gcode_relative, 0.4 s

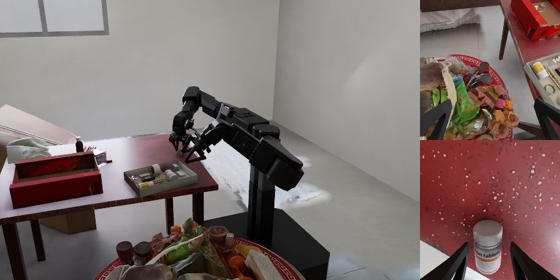R 361 -289 45, 3 0 -100, 67 -75 2, 50. L 511 291 256, 78 -14 -61, -17 -98 0, 99. Base. Camera 904 1555 803, -34 -88 -34, -93 36 0

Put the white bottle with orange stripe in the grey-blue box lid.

T1 G91 G1 X-4.4 Y-0.9 Z-12.9 A-0.1 B1.0 C0.0 S51.6
